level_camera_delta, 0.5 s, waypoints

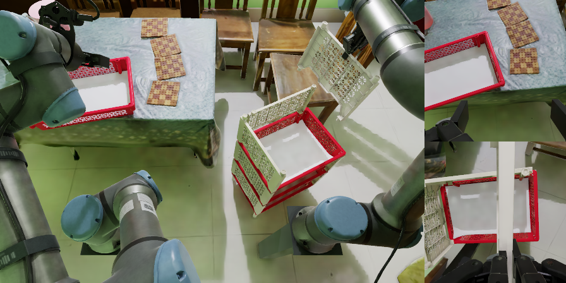R 507 706 729, -14 99 -8, 92 16 36, 7. L -344 538 526, -4 80 60, 99 10 -7, 86. Camera 1073, 0 89 46, 100 0 0

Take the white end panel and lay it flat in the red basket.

R305509535485517524494 L610571524528518525473
